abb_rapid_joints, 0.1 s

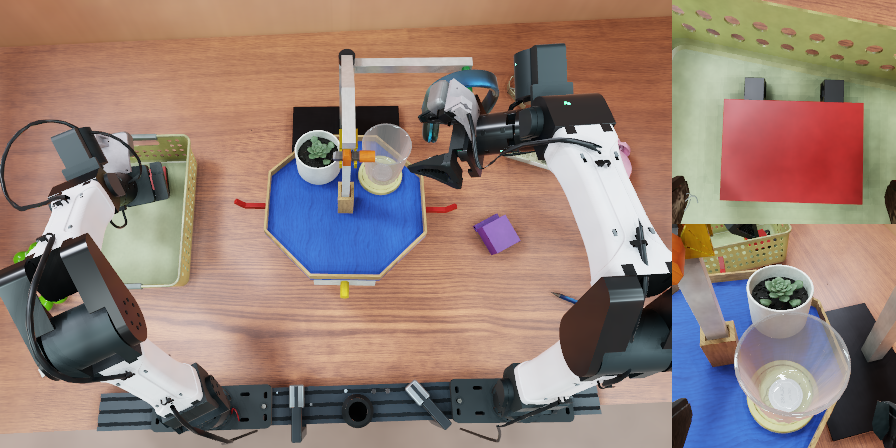R joints 3 101 86 -54 -56 -59, 377 -99 239, 18 83 -53, 96 -26 -8, 89. L joints 24 107 66 -21 6 12, 401 411 55, 46 9 -88, 18 -98 0, 93. Camera 33 31 895, 32 0 -95, -2 -100 -1
T_ROB_R: MoveAbsJ [2.7,100.5,86.5,-54.5,-55.6,-58.8], vmax, fine, tool0;
T_ROB_R: g_MoveTo 89.1;
T_ROB_L: MoveAbsJ [23.8,107.2,65.5,-21.2,6.4,12.0], vmax, fine, tool0;
T_ROB_L: g_MoveTo 92.8;

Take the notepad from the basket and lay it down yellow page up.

T_ROB_R: g_MoveTo 89.5;
T_ROB_L: MoveAbsJ [23.2,109.4,65.8,-19.4,6.1,11.6], vmax, fine, tool0;
T_ROB_L: g_MoveTo 93.6;
